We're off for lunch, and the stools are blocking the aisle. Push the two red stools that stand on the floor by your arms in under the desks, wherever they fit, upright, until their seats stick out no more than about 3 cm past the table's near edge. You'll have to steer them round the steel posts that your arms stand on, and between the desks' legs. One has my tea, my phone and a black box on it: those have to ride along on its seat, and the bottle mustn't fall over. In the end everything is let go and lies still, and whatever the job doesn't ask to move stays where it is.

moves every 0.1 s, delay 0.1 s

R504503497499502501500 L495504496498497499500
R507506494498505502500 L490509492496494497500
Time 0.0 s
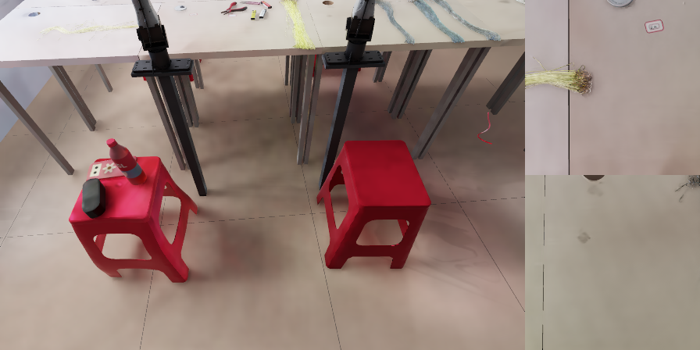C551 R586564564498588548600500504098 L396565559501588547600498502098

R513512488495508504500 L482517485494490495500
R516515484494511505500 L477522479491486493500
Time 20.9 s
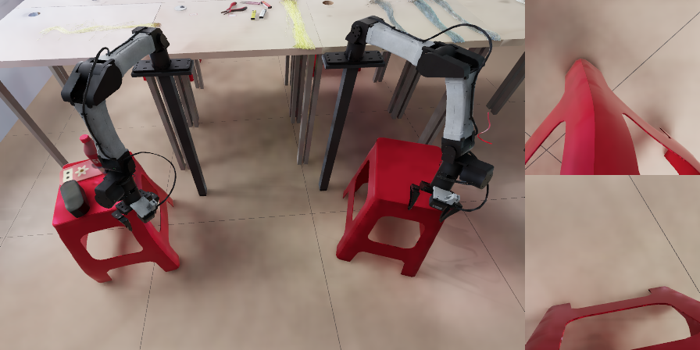C551 R629710373471584453410493543098 L387723379507596473440483422098

R497511493500497504500 L477502487501516497500
R495516494500497505500 L470503487502521496500
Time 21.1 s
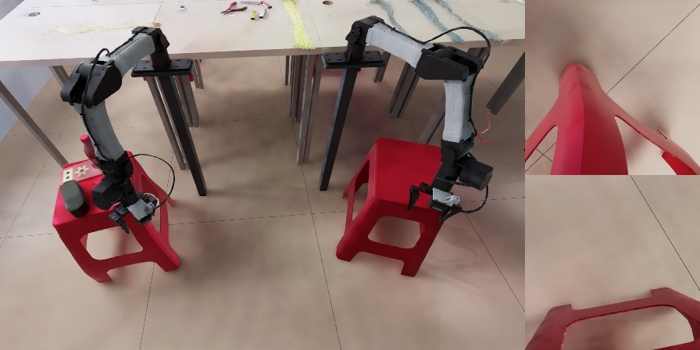C551 R630712371472583452410494542098 L385722375506596472436482426098

R494521496501497506500 L468504488502524495500
R493524499501498505500 L468504490502524495500
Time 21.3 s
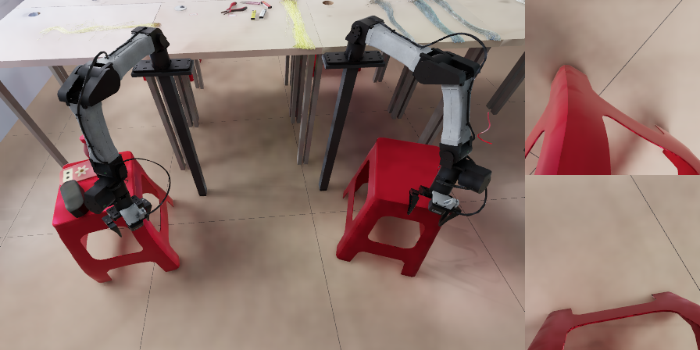C551 R629716370471582451409493542098 L379722371504595470428482433098

R492525502502498503500 L468505492503524495500
R492520508506498502500 L468505494503524495500
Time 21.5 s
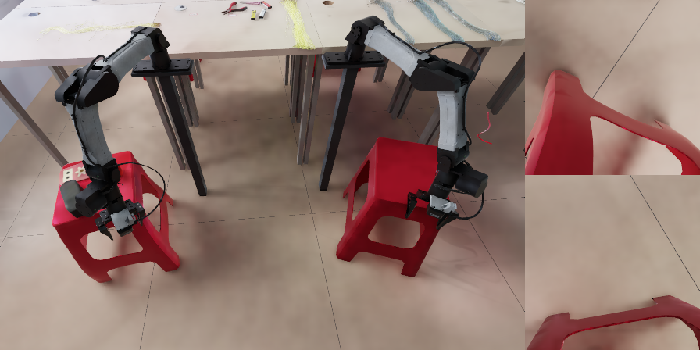C551 R629721371470582451409492541098 L374723368503595469420484442098

R495514510507498501500 L467505495503523496500
R499506506506498500500 L477504501503517497500
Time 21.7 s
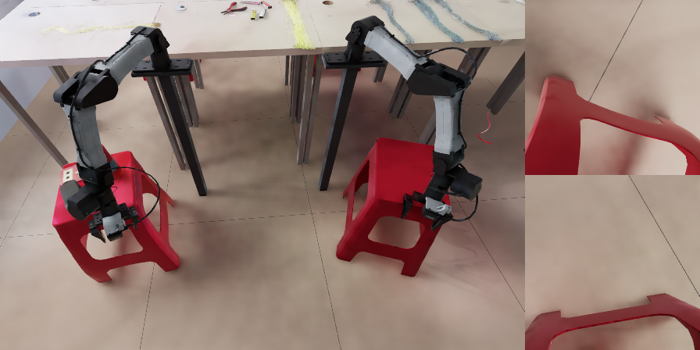C551 R627723371469582453410490541098 L369723365502595468414486451098

R501504507505498500500 L487504506503511498500
R501504506504498500500 L496504508504506499500
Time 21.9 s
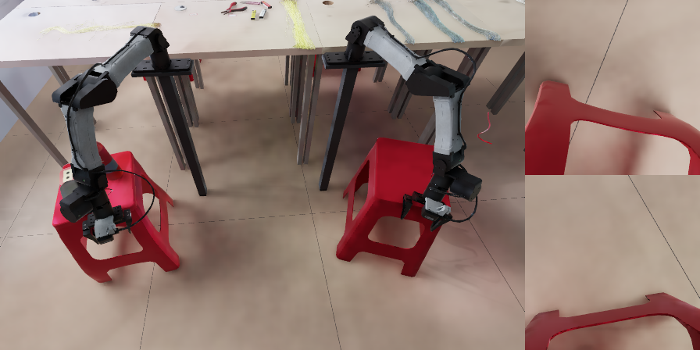C551 R627723371469583453410489541098 L366723365501595469410487458098

R501504506504498500500 L499504506503503500500
R501504506504498500500 L499503505502502501500
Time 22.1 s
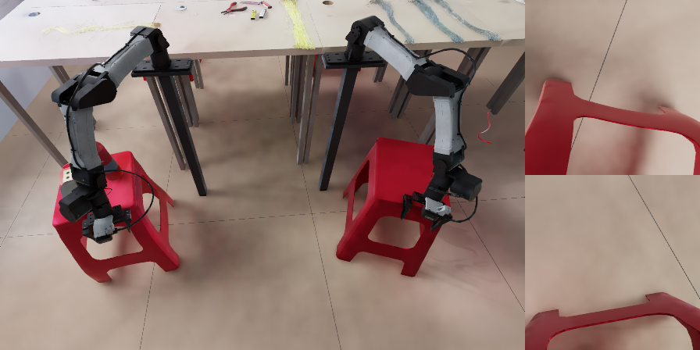C551 R627723371469583453410489541098 L367723366502595470410488458098

R501504506504498500500 L498502503
R501504505504498500500 L498502502
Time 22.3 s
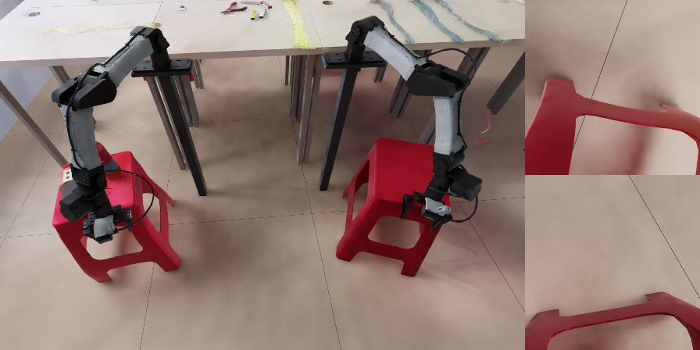C551 R627723372469583454409490541098 L366723366501595470410488459098

R501504505503498500500 L498502502
R500503505503498500500 L499502502
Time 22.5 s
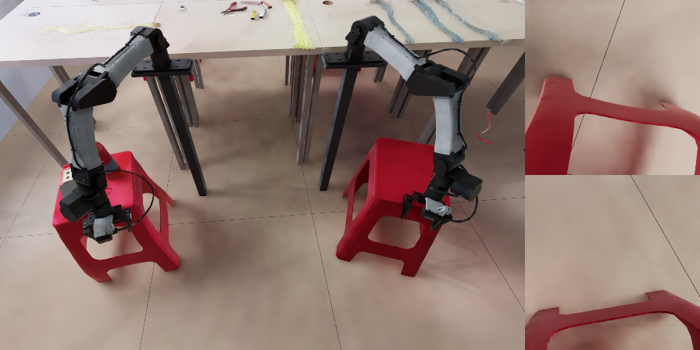C551 R627723372470584454409490541098 L366724366500596471409488459098

R500503505
R499503505
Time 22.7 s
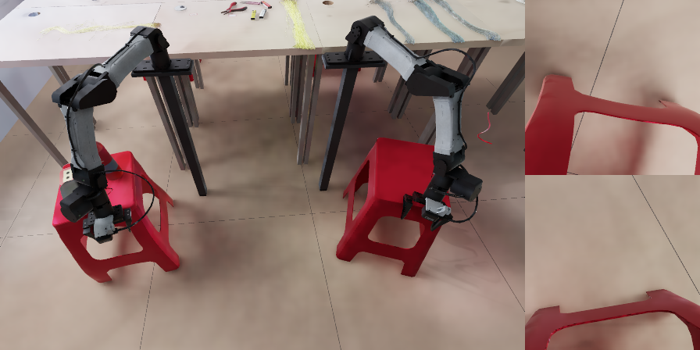C551 R627723372470584454409490541098 L366724366500596471409488459098

R498503505
R498502504
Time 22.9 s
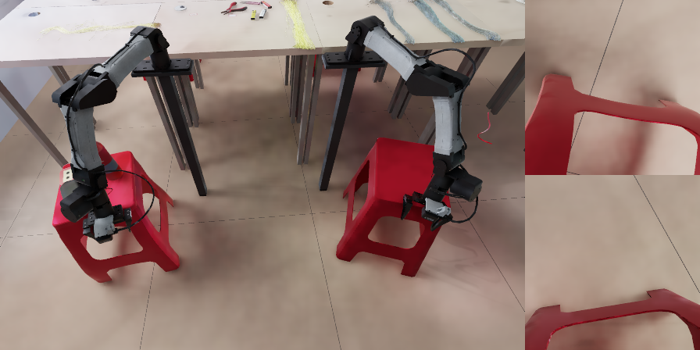C551 R627723372471584455409490540098 L366724366500596471409488459098

R497502504
R497502504
R497502504
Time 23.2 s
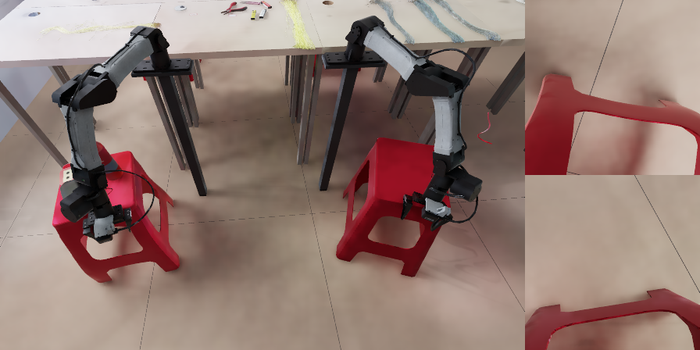C551 R627723371471584454409490540098 L366724366500596471409488459098

R499504509503499501500 L495500499500502499500
R501506513505498501500 L490501499500504499500
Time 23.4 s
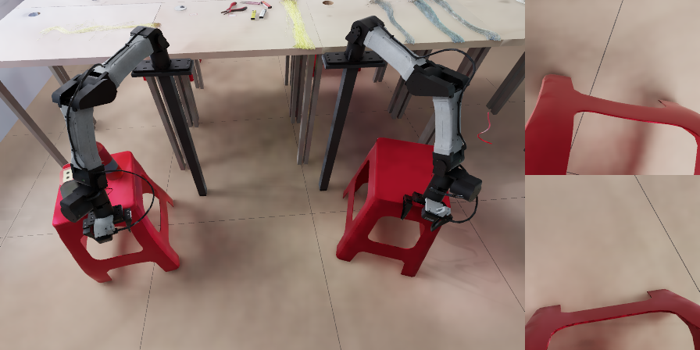C551 R627723371471584454409490540098 L366724366500596471409488459098

R504510521509497499500 L481501499501508499500
R506513528514495497500 L473500500501512499500
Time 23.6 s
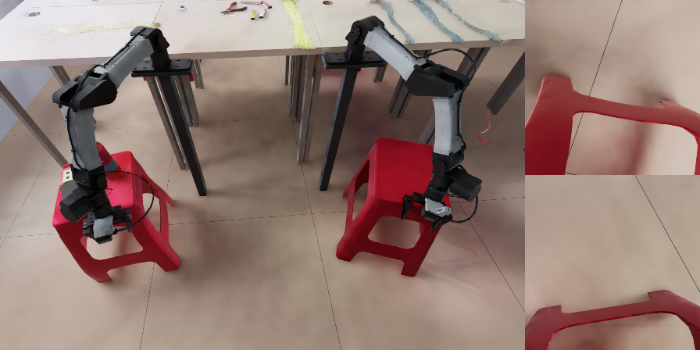C551 R627723371471584454409490540098 L364725366500596471409488461098

R511517538519493493500 L466499502502515500500
R515520546523491490500 L462499505503517500500
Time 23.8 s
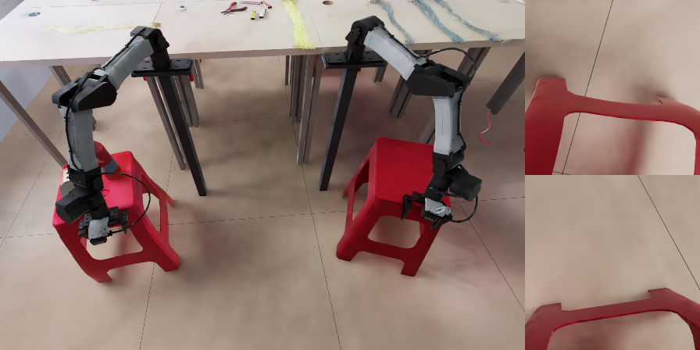C551 R628724373474586456408491538098 L359725365498596471406488468098

R520522554526490489500 L464501512507516502500
R524523559527490488500 L466502520511515503500
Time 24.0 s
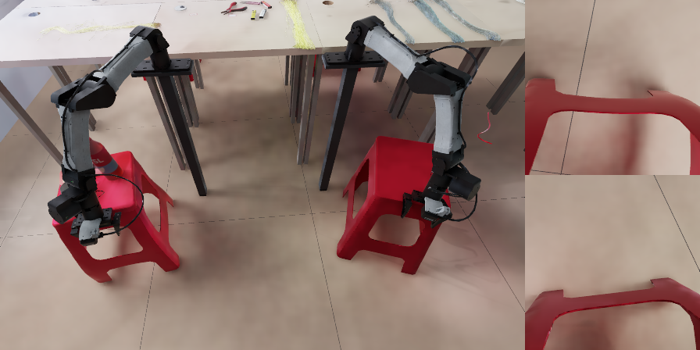C551 R630725376479590462406493534098 L353725365494596471404487476098

R526522566528490488500 L477503528515510504500
R528520572528491489500 L485503532518507505500
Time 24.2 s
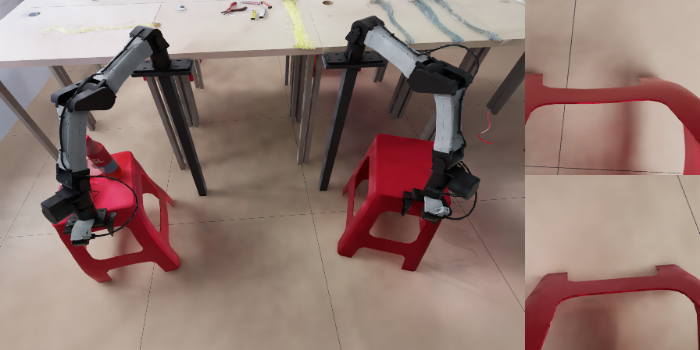C551 R632727380486594469404495529098 L348725367490597477403485481098

R524516564524493492500 L493502526515503503500
R525511563523494493500 L495501524513501503500
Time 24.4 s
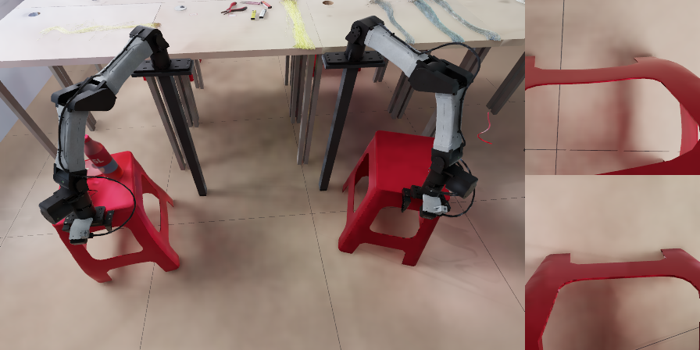C551 R635729389491597479403497525098 L347726371488598484403485482098

R524505560521494494500 L496499524513500502500
R519501546516496495500 L497499519510500502500
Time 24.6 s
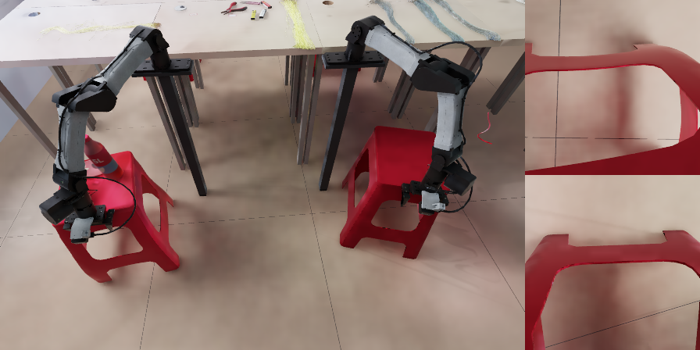C551 R638731396494599488402497522098 L346726373486598487403484481098

R520495544516497495500 L497498527514499501500
R525489541515498494500 L498499538518498501500
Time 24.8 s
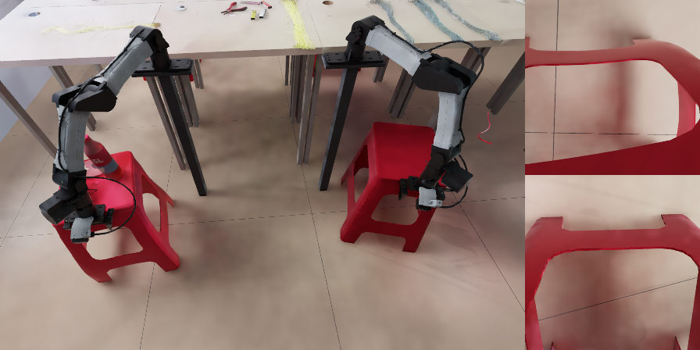C551 R638733405494600497402495519098 L346726373486598488403484480098

R524486526510499495500 L498499538518498500500
R527481526509499495500 L498500551522498499500
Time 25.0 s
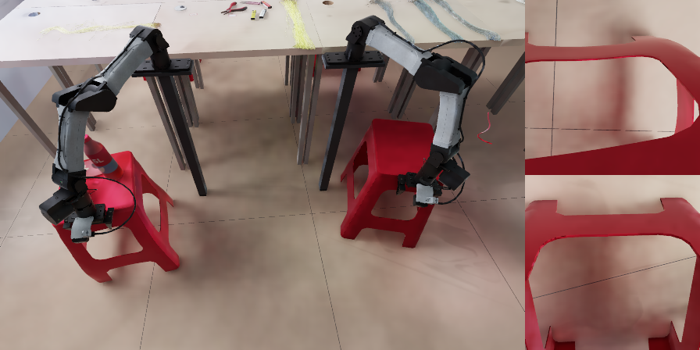C551 R639734412495600504402495517098 L346726374485598490404483479098

R529478525509499495500 L498500564527496498500
R528477520507499495500 L498500566527496497500
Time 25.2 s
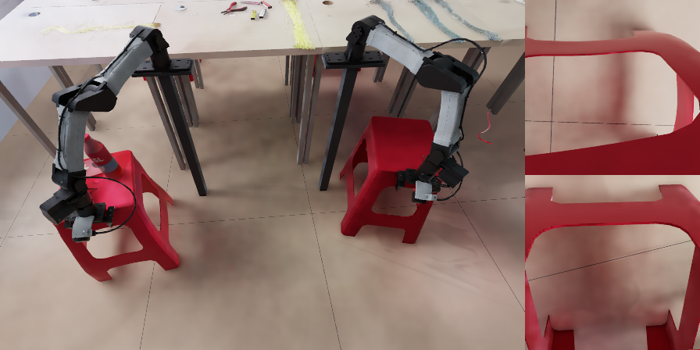C551 R640733416496600508401494516098 L346726377485599494404484478098

R530477522508499494500 L497500575530496496500
R530477524508500494500 L495499581531496495500
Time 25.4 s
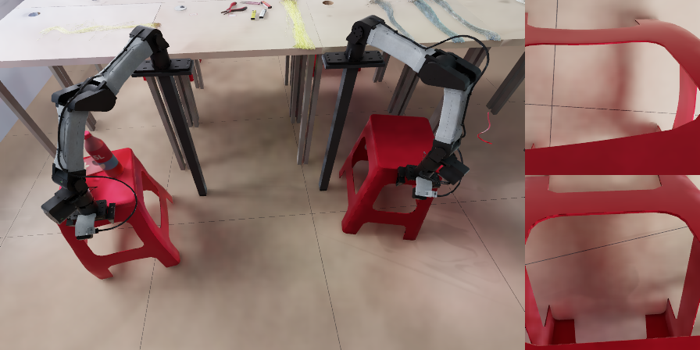C551 R641732421496599513401494514098 L345726382485599501404486475098

R529478522507500495500 L496497577529496496500
R529479525507500496500 L496497579529496496500
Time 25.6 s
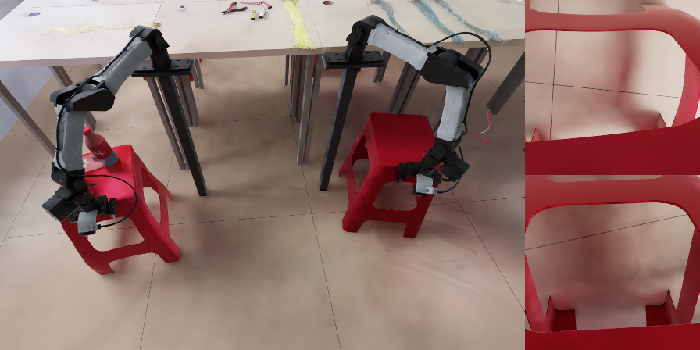C551 R643731425497599517401495513098 L344727389485599509405488472098

R530481529507500496500 L495495580529496496500
R527482527507501496500 L495492570525497496500
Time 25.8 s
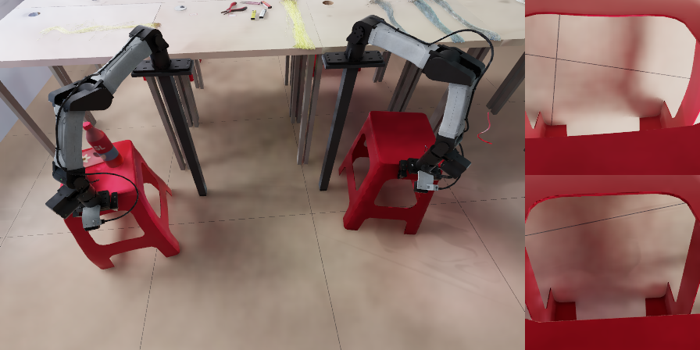C551 R645730430497598519401495511098 L344729397486597518405492470098

R527483529507501496500 L493489569524497497500
R527484529507501496500 L491487568524496498500
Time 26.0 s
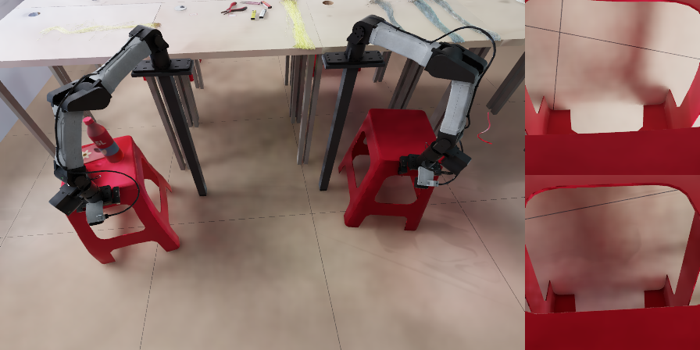C551 R646730435497597523401495509098 L343730405486596526405495469098

R527484525505502496500 L490485560522496499500
R528485527505502496500 L486484560521497500500
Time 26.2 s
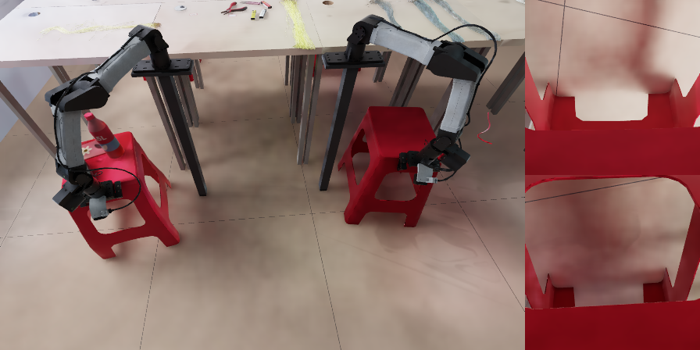C551 R647730441496596527400494507098 L342731413486594533405497468098

R529486529505502496500 L484483560521497501500
R529486524504502495500 L484482555520497501500
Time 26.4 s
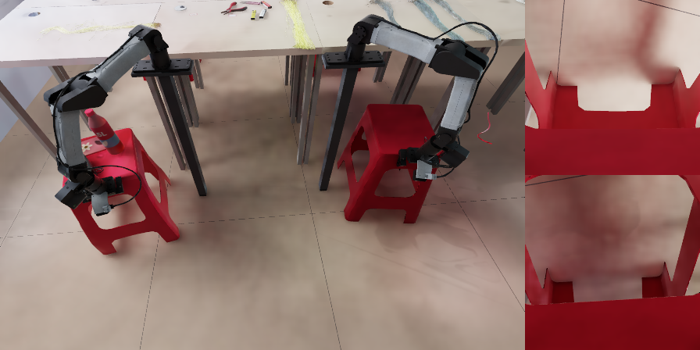C551 R648729446496596529400494506098 L341731418486592537406499467098

R531486526504502495500 L481481558521497502500
R531486527503502495500 L479481561521497503500
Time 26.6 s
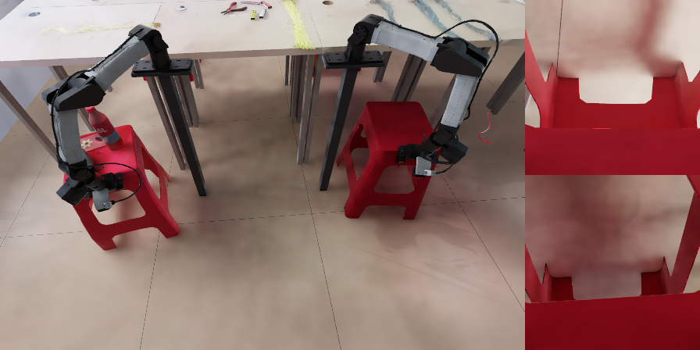C551 R648730451495595532400493505098 L339731424485590541405499467098

R531486524503502495500 L481481557520496503500
R532486526503502495500 L479481559519497503500
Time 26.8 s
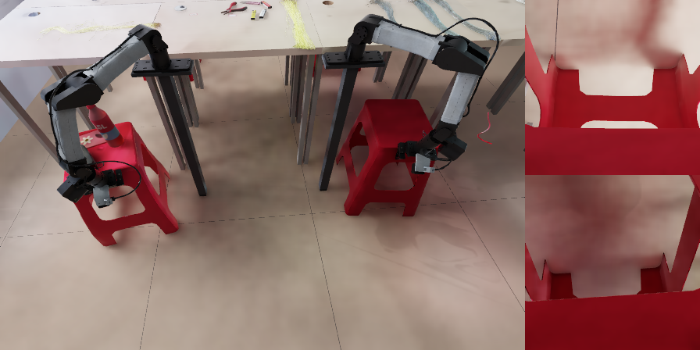C551 R649729456495594533400493503098 L338731431484587546406500467098

R532486528504503494500 L476480559519498503500
R531486524503503494500 L476479552517498503500
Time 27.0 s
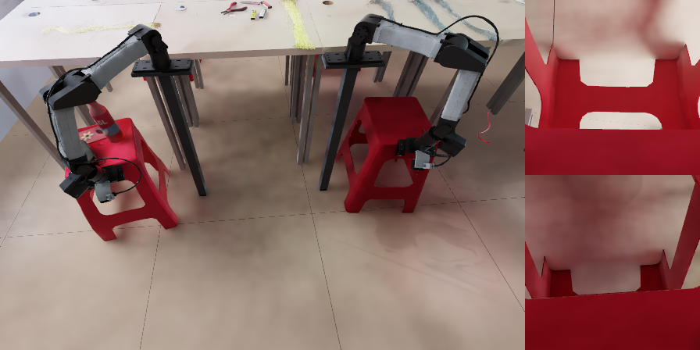C551 R650729461494594535400493502098 L336731437483585550406500467098

R531486527504503495500 L473479552516499503500
R532486529504503495500 L473479553515499503500
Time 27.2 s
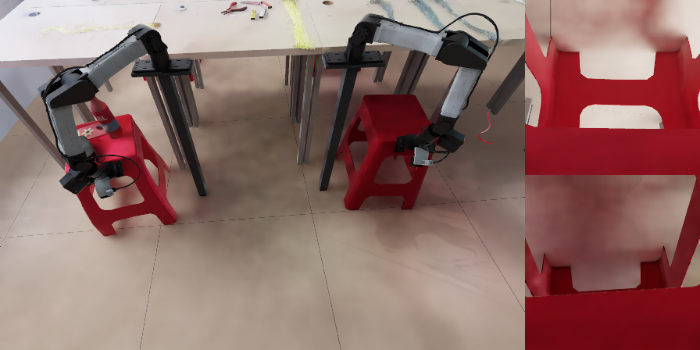C551 R651729465494593536400493501098 L333731443483583553405500469098

R532486527504503494500 L474479547514499502500
R531486531506503494500 L473479549514499502500
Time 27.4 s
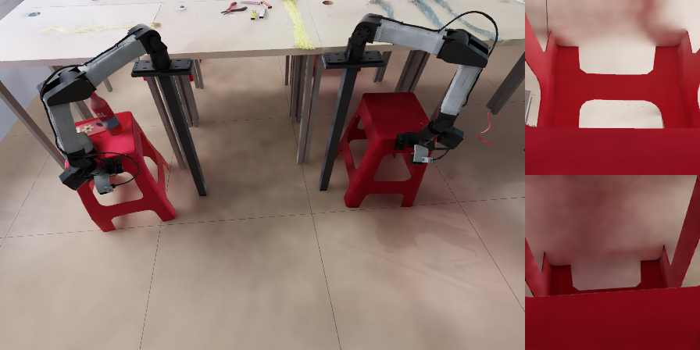C551 R652730470494593537400493500098 L330731449483581556405500470098

R532486534507504494500 L471479551514500502500
R531486531507504494500 L474480546513499502500
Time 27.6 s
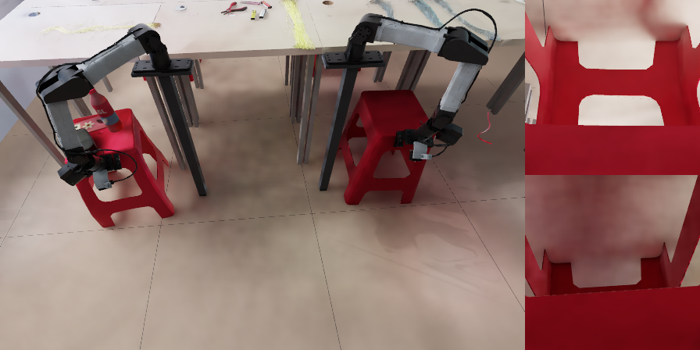C551 R653730474493592538400493499098 L327731454483580557404500471098

R531486534508504495500 L474480550514500501500
R531486537509504495500 L474480553514500501500
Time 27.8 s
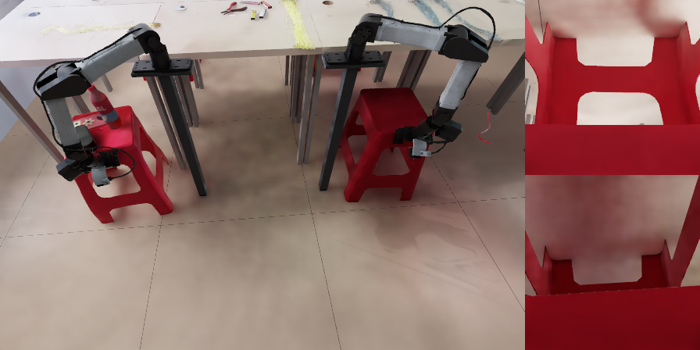C551 R654729479493591540400494499098 L324731460483579559404499473098

R530486534508504495500 L476481548513500501500
R528487537509504495500 L477482552514501501500
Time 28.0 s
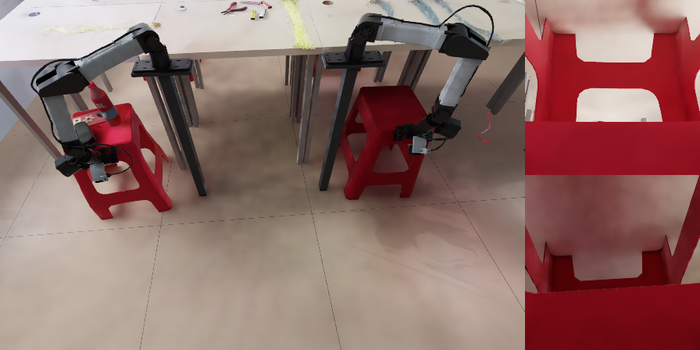C551 R655729484493591542400494498098 L320731465483578561403499475098

R527487540510504495500 L478482554514501500500
R526488537510504496500 L481483550514500499500
